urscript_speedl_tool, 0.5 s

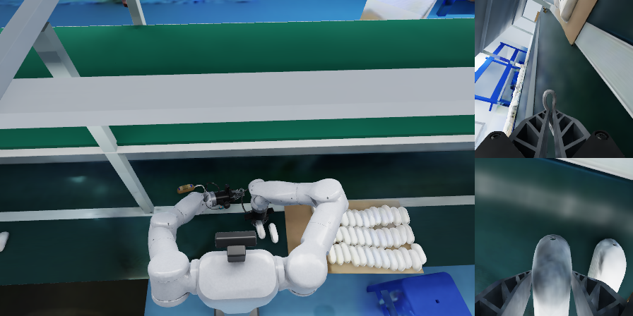R 109 1324 493, 6 98 -20, 96 0 28, 30. L 28 1326 666, 92 20 33, -5 90 -42, 3. Camera 1390, 0 83 55, 100 0 0

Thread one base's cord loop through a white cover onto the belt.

speedl(in_tool([0.014, 0.001, -0.017, 0.10, 0.11, -0.23]), a=5) # right
rq_move(204) # right
speedl(in_tool([0.000, 0.000, 0.000, 0.00, 0.00, 0.00]), a=5) # left
rq_move(255) # left
